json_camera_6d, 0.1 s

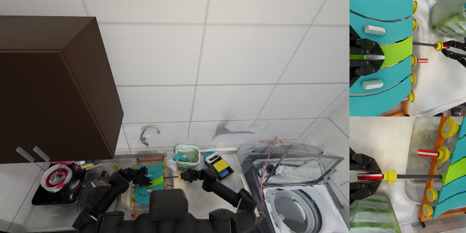R 78 506 1335, -44 36 82, -7 -93 37, 17. L -196 527 1250, 57 54 62, 8 71 -70, 8. Camera 1352, 3 -70 -72
{"right": {"position": [0.078, 0.506, 1.335], "rotation": [-0.895, -0.102, -0.435, -0.074, -0.926, 0.370], "gripper": 0.017}, "left": {"position": [-0.196, 0.527, 1.250], "rotation": [0.819, -0.448, -0.358, 0.084, 0.711, -0.698], "gripper": 0.008}}

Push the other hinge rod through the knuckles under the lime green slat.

{"right": {"position": [0.069, 0.506, 1.334], "rotation": [-0.892, -0.101, -0.440, -0.077, -0.926, 0.369], "gripper": 0.000}, "left": {"position": [-0.196, 0.527, 1.250], "rotation": [0.819, -0.448, -0.358, 0.085, 0.712, -0.697], "gripper": 0.000}}
